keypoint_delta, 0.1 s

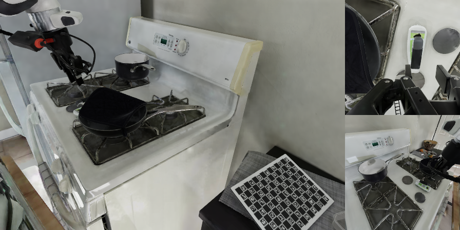R -316 269 641, 15 98 11, -80 5 59, 40. Camera 409, 2 53 85, 100 -4 0

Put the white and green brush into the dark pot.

R505533507496501500505500497
